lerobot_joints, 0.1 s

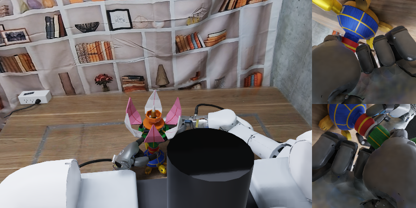R joints -24 -28 -42 -55 15 33 51, 500 5 124, -58 73 -36, -81 -51 28, 42, tips -35 -147 228, -33 -199 229, -7 -148 128, 12 -151 122, 32 -151 116. L joints 73 10 14 -100 41 -4 3, 499 11 69, 33 -80 -50, 93 37 1, 39, tips -44 145 232, -45 195 233, -12 147 136, 10 150 133, 29 151 125. Camera -204 71 813, 80 -8 -59, -10 -99 0
{"right_j1.pos": -23.7, "right_j2.pos": -27.9, "right_j3.pos": -42.2, "right_j4.pos": -54.7, "right_j5.pos": 15.3, "right_j6.pos": 32.9, "right_j7.pos": 50.8, "right_grip.pos": 44, "right_thumb_x.pos": -35.3, "right_thumb_y.pos": -147.1, "right_thumb_z.pos": 228.5, "right_index_x.pos": -32.6, "right_index_y.pos": -199.0, "right_index_z.pos": 229.4, "right_middle_x.pos": -6.5, "right_middle_y.pos": -147.9, "right_middle_z.pos": 127.6, "right_ring_x.pos": 12.4, "right_ring_y.pos": -150.9, "right_ring_z.pos": 121.8, "right_little_x.pos": 31.7, "right_little_y.pos": -150.8, "right_little_z.pos": 115.8, "left_j1.pos": 73.2, "left_j2.pos": 10.0, "left_j3.pos": 14.5, "left_j4.pos": -99.5, "left_j5.pos": 41.0, "left_j6.pos": -3.8, "left_j7.pos": 2.9, "left_grip.pos": 40, "left_thumb_x.pos": -43.8, "left_thumb_y.pos": 144.9, "left_thumb_z.pos": 231.9, "left_index_x.pos": -44.7, "left_index_y.pos": 194.5, "left_index_z.pos": 232.6, "left_middle_x.pos": -12.4, "left_middle_y.pos": 146.9, "left_middle_z.pos": 136.0, "left_ring_x.pos": 10.1, "left_ring_y.pos": 149.5, "left_ring_z.pos": 132.6, "left_little_x.pos": 28.7, "left_little_y.pos": 151.4, "left_little_z.pos": 125.1}

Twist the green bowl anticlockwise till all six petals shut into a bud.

{"right_j1.pos": -20.9, "right_j2.pos": -25.6, "right_j3.pos": -43.3, "right_j4.pos": -48.7, "right_j5.pos": 15.8, "right_j6.pos": 36.2, "right_j7.pos": 53.3, "right_grip.pos": 32, "right_thumb_x.pos": -35.6, "right_thumb_y.pos": -146.3, "right_thumb_z.pos": 228.7, "right_index_x.pos": -32.4, "right_index_y.pos": -198.5, "right_index_z.pos": 229.3, "right_middle_x.pos": -6.5, "right_middle_y.pos": -147.9, "right_middle_z.pos": 127.6, "right_ring_x.pos": 12.4, "right_ring_y.pos": -150.9, "right_ring_z.pos": 121.7, "right_little_x.pos": 31.7, "right_little_y.pos": -150.8, "right_little_z.pos": 115.8, "left_j1.pos": 73.2, "left_j2.pos": 10.0, "left_j3.pos": 14.4, "left_j4.pos": -99.5, "left_j5.pos": 41.0, "left_j6.pos": -3.7, "left_j7.pos": 2.9, "left_grip.pos": 0, "left_thumb_x.pos": -44.0, "left_thumb_y.pos": 144.6, "left_thumb_z.pos": 232.0, "left_index_x.pos": -44.6, "left_index_y.pos": 194.3, "left_index_z.pos": 232.5, "left_middle_x.pos": -12.4, "left_middle_y.pos": 146.9, "left_middle_z.pos": 136.0, "left_ring_x.pos": 10.2, "left_ring_y.pos": 149.5, "left_ring_z.pos": 132.7, "left_little_x.pos": 28.7, "left_little_y.pos": 151.4, "left_little_z.pos": 125.1}
